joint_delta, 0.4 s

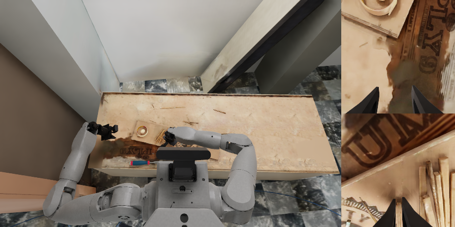R joints -51 -26 90 99 34 -26 78, 408 53 31, 0 0 -100, 63 78 0, 8. L joints -19 63 8 -102 -1 12 77, 417 457 145, 7 -42 -91, -98 -17 1, 39. Camera 9 31 1378, 43 2 -90, 2 -100 -1

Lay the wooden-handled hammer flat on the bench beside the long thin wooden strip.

R495498495510499496511513 L501501501502502496502502
